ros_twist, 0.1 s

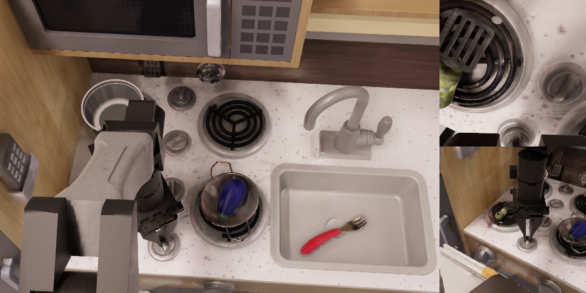R 297 -18 27, -1 2 -100, 51 -86 -2, 7. Camera 18 -122 870, 47 2 -88, 4 -100 0

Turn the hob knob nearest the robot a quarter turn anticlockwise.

twist: {linear: {x: -0.004, y: -0.001, z: 0.000}, angular: {x: 0.03, y: -0.01, z: 1.97}}
gripper: {position: 0.000}
